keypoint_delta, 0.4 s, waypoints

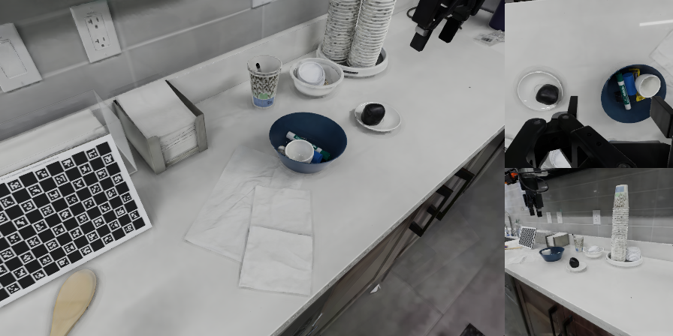R 303 276 540, -10 99 2, -84 -8 -54, 73. Camera 592, 1 74 67, 100 -1 0

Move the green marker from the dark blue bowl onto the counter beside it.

R437541521502495506525506502
